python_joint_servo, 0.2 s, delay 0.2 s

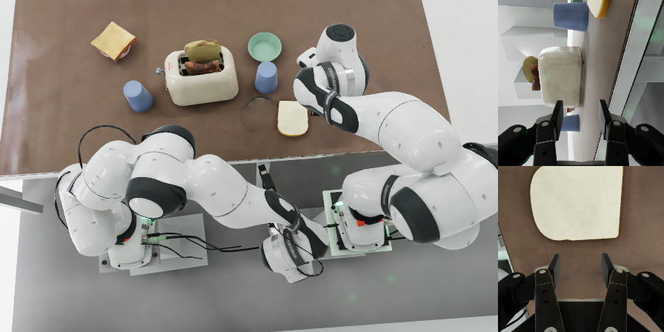R joints 3 -29 19 -157 16 124 -71, 309 -260 78, -10 4 -99, 99 -13 -11, 50. L joints -75 39 -40 -112 75 62 -69, 109 -76 59, 96 24 -14, -13 -7 -99, 42. Camera -178 -26 1145, 27 -1 -96, -7 -100 -1
right.servo_j([0.050, -0.512, 0.333, -2.742, 0.280, 2.172, -1.247])
right.gripper.move(0.050)
left.servo_j([-1.313, 0.688, -0.704, -1.957, 1.304, 1.074, -1.196])
left.gripper.move(0.042)

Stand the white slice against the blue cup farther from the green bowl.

right.servo_j([0.071, -0.593, 0.344, -2.831, 0.260, 2.248, -1.291])
left.servo_j([-1.388, 0.830, -0.638, -1.886, 1.337, 1.000, -1.229])
